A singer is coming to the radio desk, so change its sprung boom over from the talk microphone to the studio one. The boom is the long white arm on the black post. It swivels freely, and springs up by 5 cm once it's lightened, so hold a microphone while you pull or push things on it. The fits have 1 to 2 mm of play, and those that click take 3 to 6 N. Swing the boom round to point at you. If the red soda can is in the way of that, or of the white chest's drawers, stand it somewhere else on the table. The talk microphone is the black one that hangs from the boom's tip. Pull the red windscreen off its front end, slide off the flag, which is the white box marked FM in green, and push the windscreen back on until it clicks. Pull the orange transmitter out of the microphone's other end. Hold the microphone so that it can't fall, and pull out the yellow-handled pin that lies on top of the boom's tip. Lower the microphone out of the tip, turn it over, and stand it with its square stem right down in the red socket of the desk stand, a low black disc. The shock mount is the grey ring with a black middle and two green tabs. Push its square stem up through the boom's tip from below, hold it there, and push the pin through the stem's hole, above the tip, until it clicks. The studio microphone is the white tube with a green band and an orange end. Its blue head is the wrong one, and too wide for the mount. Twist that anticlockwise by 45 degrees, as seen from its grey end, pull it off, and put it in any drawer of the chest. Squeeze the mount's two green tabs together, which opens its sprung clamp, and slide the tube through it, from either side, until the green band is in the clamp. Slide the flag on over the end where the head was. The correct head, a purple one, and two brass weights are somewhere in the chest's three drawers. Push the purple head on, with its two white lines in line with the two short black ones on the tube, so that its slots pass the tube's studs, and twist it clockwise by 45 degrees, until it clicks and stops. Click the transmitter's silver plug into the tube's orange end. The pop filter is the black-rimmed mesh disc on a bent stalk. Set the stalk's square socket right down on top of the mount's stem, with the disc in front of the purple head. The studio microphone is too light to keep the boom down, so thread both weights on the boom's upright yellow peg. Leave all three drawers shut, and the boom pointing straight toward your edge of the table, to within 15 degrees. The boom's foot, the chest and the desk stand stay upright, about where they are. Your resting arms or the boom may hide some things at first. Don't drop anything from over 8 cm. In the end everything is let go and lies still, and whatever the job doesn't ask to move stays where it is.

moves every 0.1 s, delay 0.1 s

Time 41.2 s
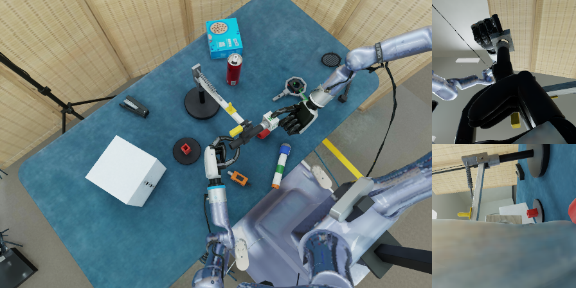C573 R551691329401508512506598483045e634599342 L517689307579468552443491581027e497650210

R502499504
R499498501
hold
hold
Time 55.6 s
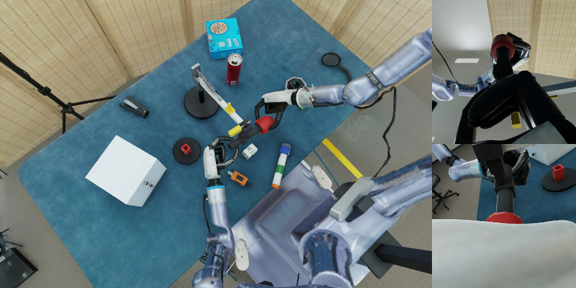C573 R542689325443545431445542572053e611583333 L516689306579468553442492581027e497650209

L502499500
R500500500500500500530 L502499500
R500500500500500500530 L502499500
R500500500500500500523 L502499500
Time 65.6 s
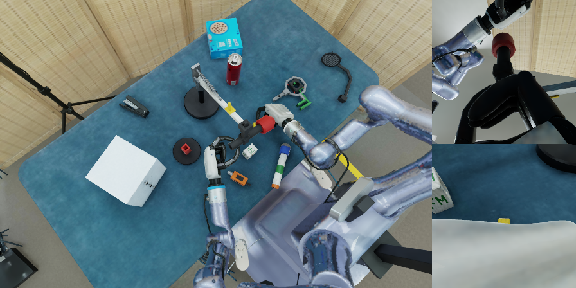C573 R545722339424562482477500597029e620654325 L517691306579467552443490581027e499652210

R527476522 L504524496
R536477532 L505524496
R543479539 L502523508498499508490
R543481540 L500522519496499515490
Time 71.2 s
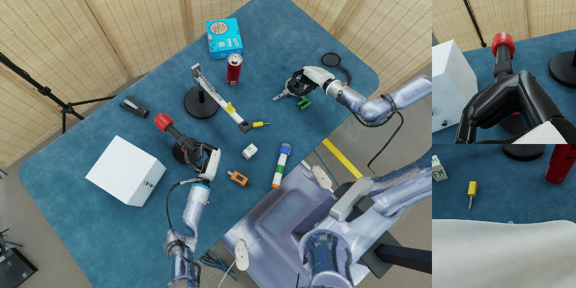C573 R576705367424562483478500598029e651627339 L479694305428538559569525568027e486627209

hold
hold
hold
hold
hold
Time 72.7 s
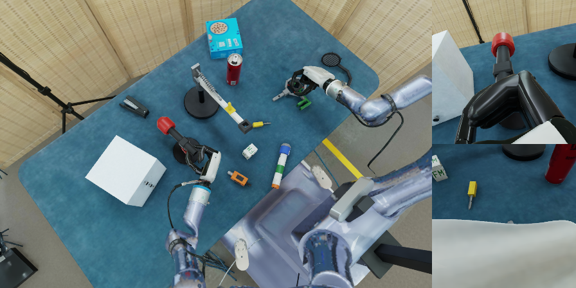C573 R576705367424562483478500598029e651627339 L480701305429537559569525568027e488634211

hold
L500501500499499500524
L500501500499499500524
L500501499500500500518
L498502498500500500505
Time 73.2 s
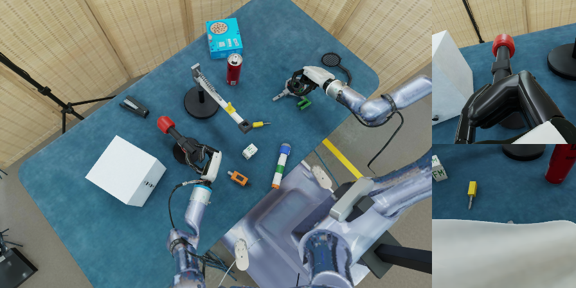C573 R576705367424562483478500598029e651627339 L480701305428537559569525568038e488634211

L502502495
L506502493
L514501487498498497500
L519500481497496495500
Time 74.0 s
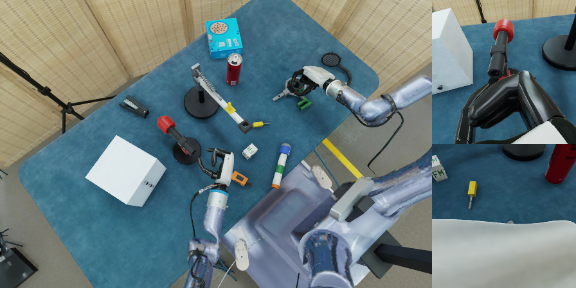C573 R576705367424562483478500598029e651627339 L494699300433559546563512577038e488633202

L520513516497487473500
L519520521498488472500
L517523526497489473496
L516525528497489473500
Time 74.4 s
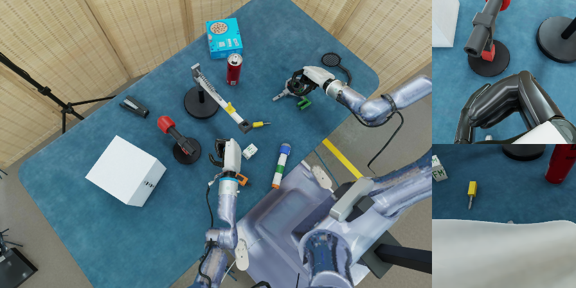C573 R576705367424562483478500598029e651627339 L501705309455583533548492587038e491640205

L517521528496489473500
L519518525494490473500
L523512522495490472500
L525509518496489473500
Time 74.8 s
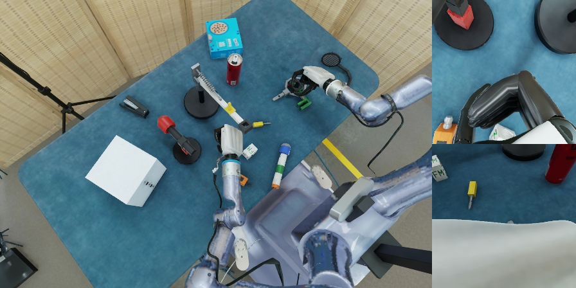C573 R576705367424562483478500598029e651627339 L508712319486596523527482594038e496647213

L528507516498490472500
L528506515501491472500
L527507516502491472500
L527509517502492472500
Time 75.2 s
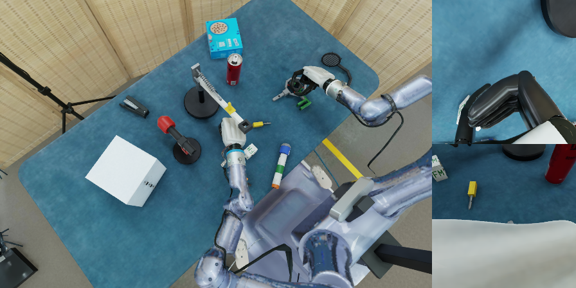C573 R576705367424562483478500598029e651627339 L519715326524594524503474597038e501653218

L528510518499494473500
L528510519496495474500e509502524
L530506520490494475500e502490534
L529504519485495478500
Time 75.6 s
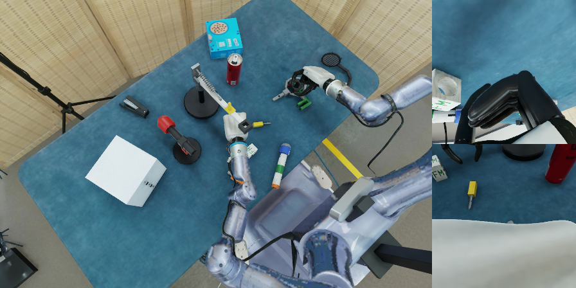C573 R576705367424562483478500598029e651627339 L530719334555581523484483597038e505655226

L526500514488496481500
L515499510491498488500
L506501504495499495500e497485517
L502500501e498492507
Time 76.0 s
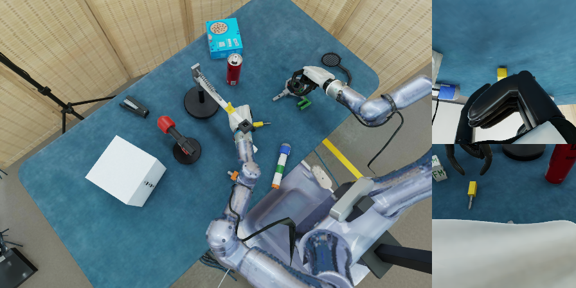C573 R576705367424562483478500598029e651627339 L537718339569570516478500598038e505649237

hold
hold
hold
L503504500500502499500
L504509500500503499500
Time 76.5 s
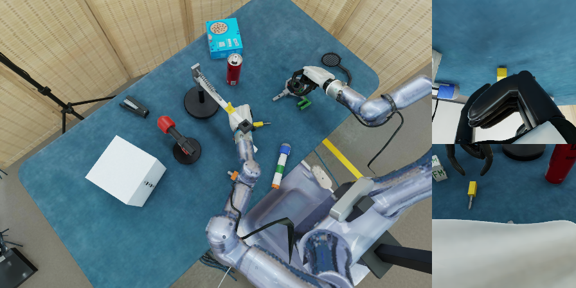C573 R576705367424562483478500598030e651627339 L537719339569571515479499598038e505648238

L505516499
L507519500499501500500
L507516500
L504510500
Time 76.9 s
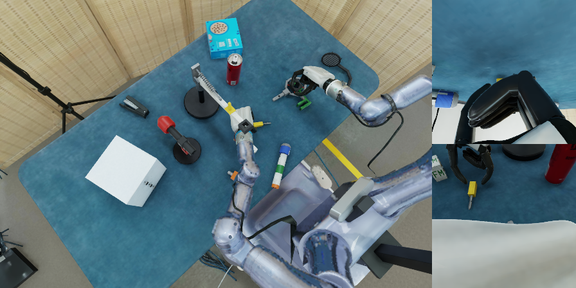C573 R576705367424562483478500598030e651627339 L540725339569571513481500598038e509652237

L501505499500500499462
L501502499500500499462e498496504
L501501499500500500490e497494506
L498501500500501503490
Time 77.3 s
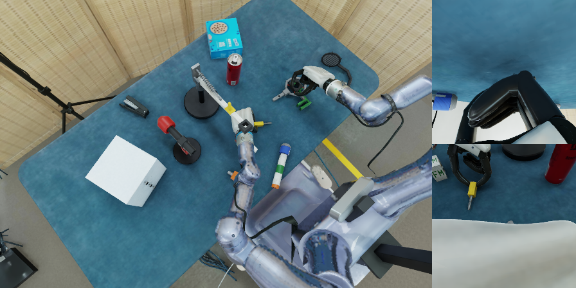C573 R576705367424562483478500598030e651627339 L540726339570570513481500598015e510653238

L499501500500500501490
hold
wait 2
R499504502502497496500 L499496499
R498507505503495493500 L499492499
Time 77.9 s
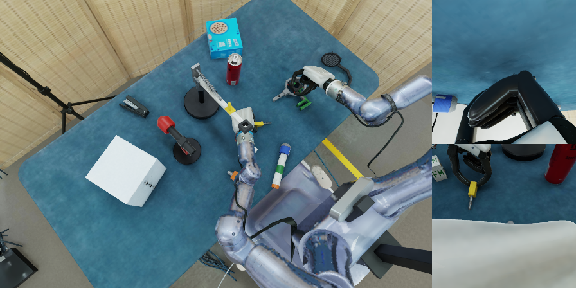C573 R576706367425564483477499597030e649626339 L540726338569571513481500598015e509651238

R496513509505490486506 L496481495500500498490
R495519512508485480506 L494474490500499496490
R492519513509484479506 L480474474499498493490
R492520511508484479505 L469478460497498490490
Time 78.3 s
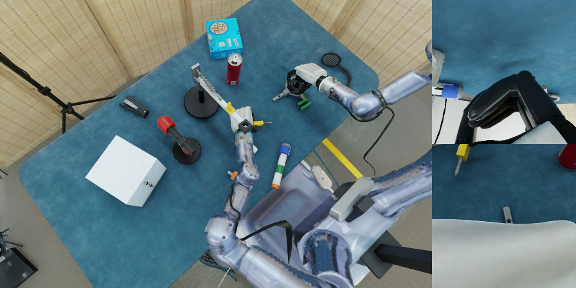C573 R575713372448583479459497591032e642624341 L537717333573567514481501598015e500644233

R493516507505488484500 L463477452494498491490
R495511504503492489500 L466472451493500493490
R497506501502496495500 L469472449495501496490
R498502499 L468475446497501498490e483465449
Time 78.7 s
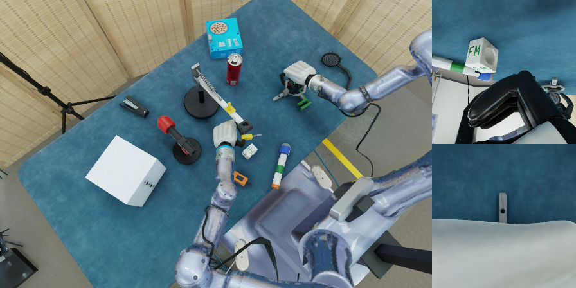C573 R573717375466592479447500585033e634623343 L522707314579560510480511597015e489632216

L466477448499501502490e492473444
L461479451501502508490
L456483457504500507490
L450489461506501510490
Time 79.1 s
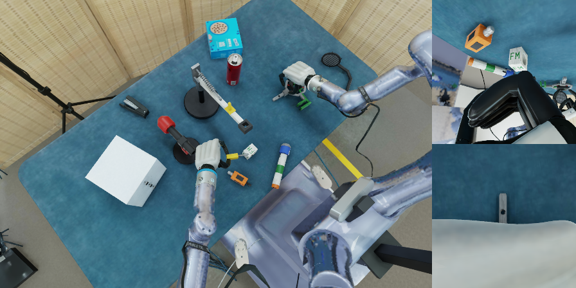C573 R573717375466592479447500585033e633623343 L507698294575566509481507598015e488626194

L459495472505500507490
L473498482504500504490
L490499492503501501490
L498499497
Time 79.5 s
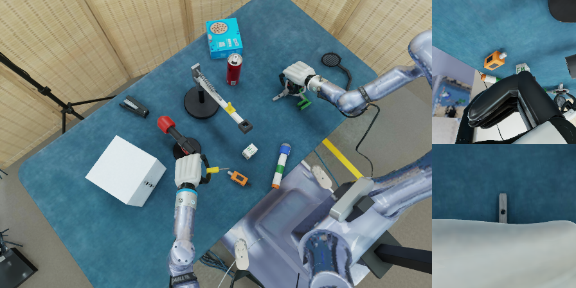C573 R573717375466592479447500585033e633623343 L494697285569571513481500598015e495633180

L502499500
hold
hold
R501506500
R502511500
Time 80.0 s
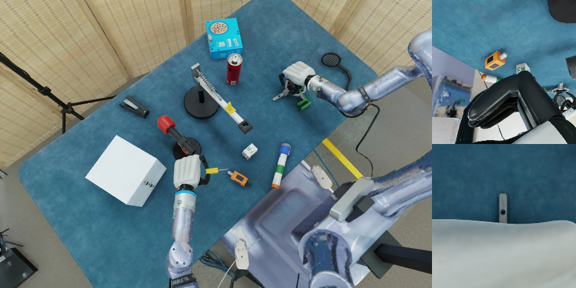C573 R573718375466592480447499585033e633624342 L494697285570571513482500598015e496634179

R503517500
R503521500
R502517499
R501512498
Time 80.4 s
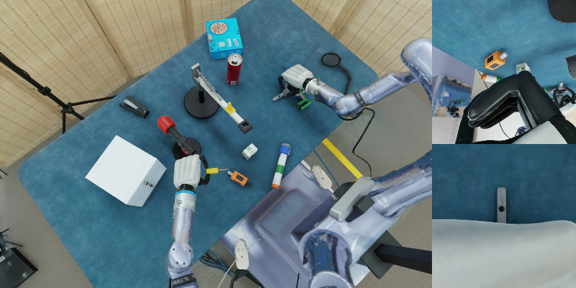C573 R574725375466592479447500585033e633628341 L494697285570571513482500598015e496634179

R501505500499500500463
R501503499499501500463
R501501501500501500487
R501501501500500500487
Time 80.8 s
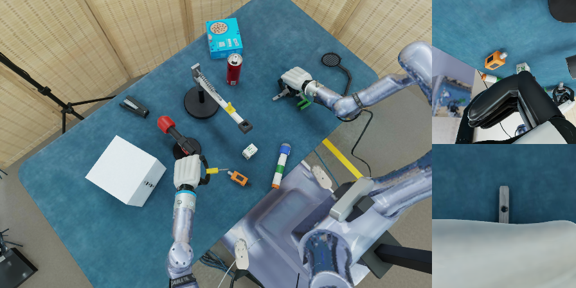C573 R574726375466592479447500585018e633630341 L494697285570571513482500598015e496634179

R501500500500500500487
hold
hold
R502501501
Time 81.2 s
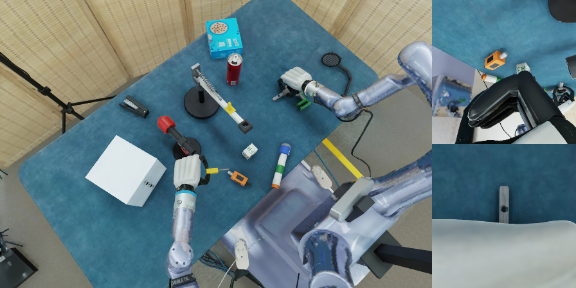C573 R574726375466592479447499585019e633629341 L494697285570571513482500598015e496634179

R502501501
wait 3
R501495500
R501490500
R500474497498500503490
R499461493496501506490
R502451482491502513490
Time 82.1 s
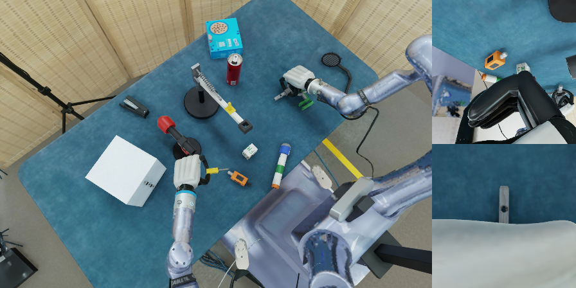C573 R574718372463590475447502585019e639622341 L494697285570571513482500598015e496634179

R505448471486502520490
R504450467484502523490
R501454467483502523490
R493461464483501523490
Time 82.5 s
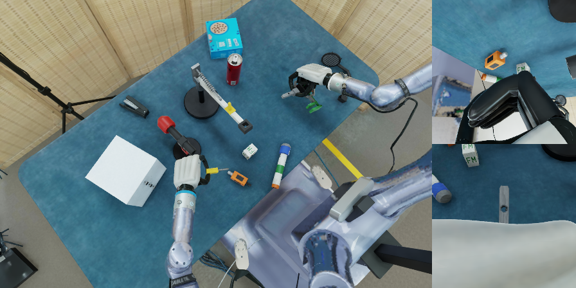C573 R575698358435564458450506586019e655612339 L494697285570571513482500598015e496634179

R487467462483500523490
R477477460482500524490
R471484461482500524490
R461494463483500524490
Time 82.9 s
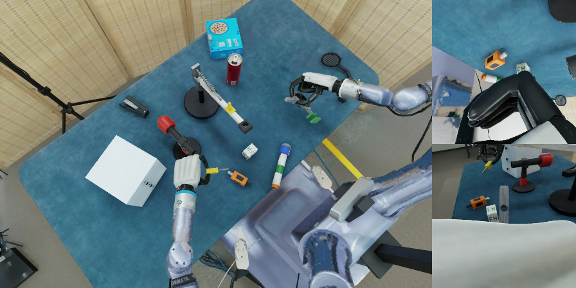C573 R566687342419524447448512585019e667620331 L494697285570571513482500598015e496634179

R453501468484500525490
R447507466483500524490
R445510463483500522490e470571475
R445511458484500520490e461562474
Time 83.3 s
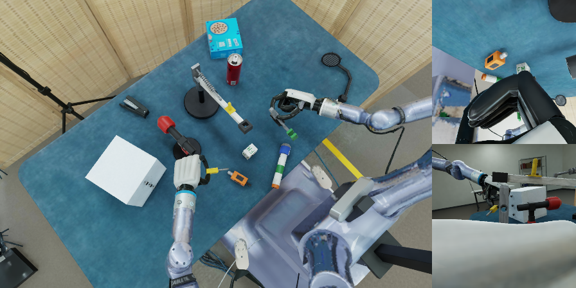C573 R546690329416481449446516583019e663645322 L494697285570571513482500598015e496634179

R447512453485499517490
R456504458487499513490
R464497465491500510490
R480491483495500506490
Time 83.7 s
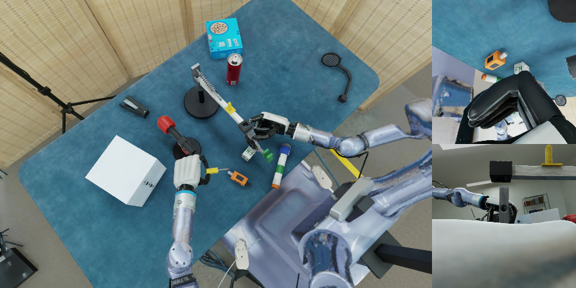C573 R528694314422456455443521579019e650662314 L494697285570571513482500598015e496634179

R491488494e491498507
R498492502e495495510
R499497501
hold
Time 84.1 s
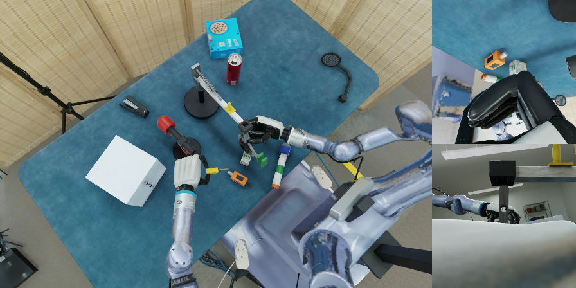C573 R526691312423454455442521578019e646664313 L494697285570571513482500598015e496634179

R500498501
R500498501
R500498501
R499498500
R499498500
R500498500
R500498500
R499498500
R499498501
R500498501
R499496500500501501490
R498494500
R498491501
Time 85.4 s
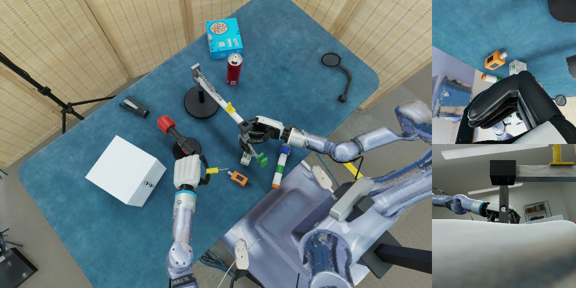C573 R526691311423454455442521579019e646663314 L494697285570571513482500598015e496634179

R499490503
R499491503e496494511
R499492502e495493512
R499494500
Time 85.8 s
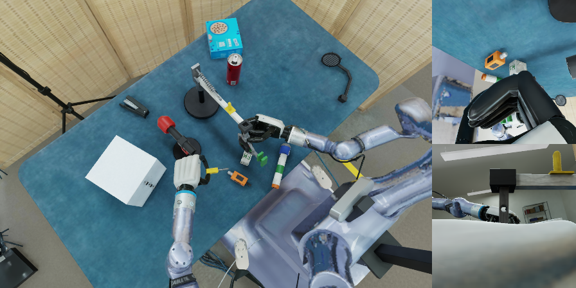C573 R526688312423454456442521579019e646662316 L494697285570571513482500598015e496634179

R499496501
R499498501
R500498501
R500498501
R500498501
R500498501
R499498501
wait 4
R499494502
R499490502
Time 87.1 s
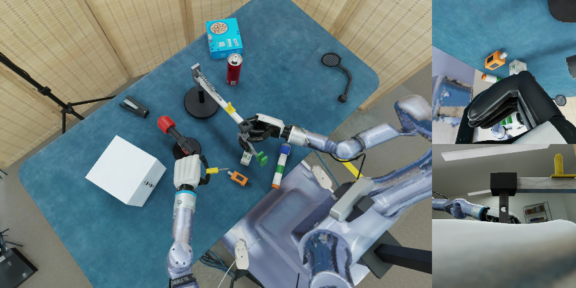C573 R525686312423454456442521579019e645661317 L494697285570571513482500598015e496634179

R499486503
R499485503
R498485503
R498485503e495491512
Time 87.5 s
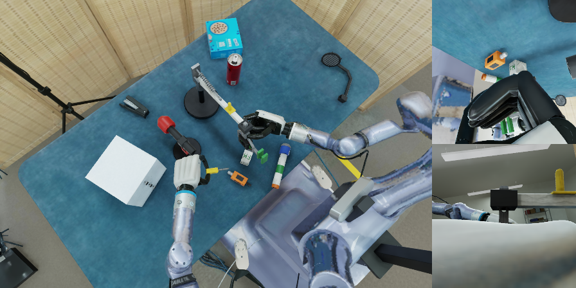C573 R525680313423454456442520579019e645659320 L494697285570571513482500598015e496634179

R499487502e495491512
R499489502
R499492501
R499493501
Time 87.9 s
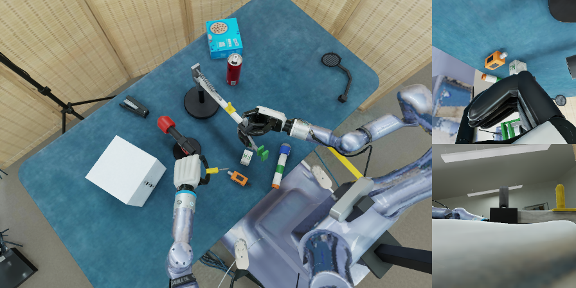C573 R524676314423454456442521579019e644657323 L494697285570571513482500598015e496634179

R500496501
R500497501
R499497500
R499497500
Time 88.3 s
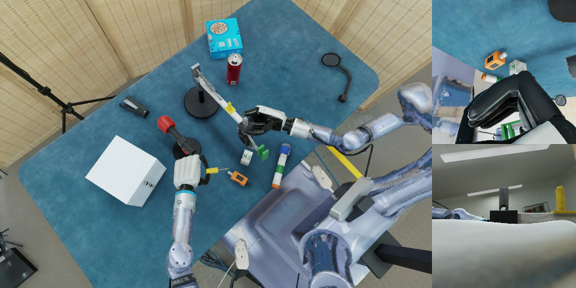C573 R524675314423454456442521579019e644656323 L494697285570571513482500598015e494631180

R500497500
R500497500
R500497500
R499497500
R499497500
R500497500
R500497500
R500498500
R499498500
R499498500 L501492502499499503490
R499498500 L502485504498498505490
R500498500 L503468510498498511490
R500498500 L504455514498497515490
L505449518506495515490
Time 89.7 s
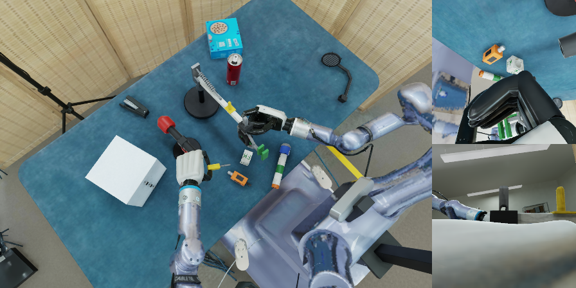C573 R524675314423454456442521579019e644656323 L497685289560578514478500597015e490616183

L504452517514492513490
L506466515520490505490
L505476514524489499490
L503488510526488496490
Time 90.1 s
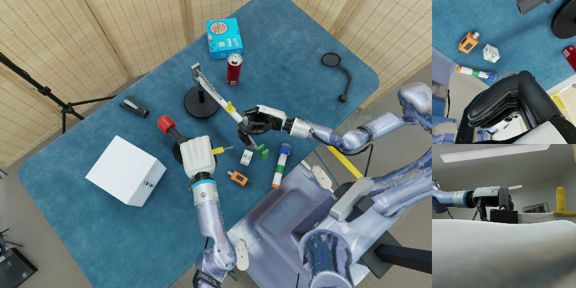C573 R524675315423454456442521579019e644656323 L499670296549577541467473590015e490612185

L503491509526488495490
L507497509522489494490e527568494
L511500511519491495490e526558506
L511501510512495498490
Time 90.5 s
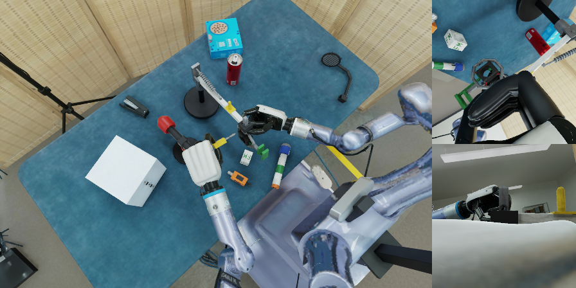C573 R524675315423454456442521579019e644656323 L502667300546554571451448571015e497638180

L507501507505497499490
L503500503
hold
hold
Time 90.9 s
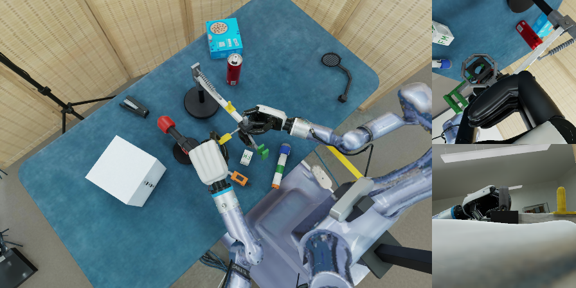C573 R524675315423454456442521579019e644656323 L504668302545550574449446567015e501646182

hold
L500499502499500501490
L502498504
L507497506
L509498506
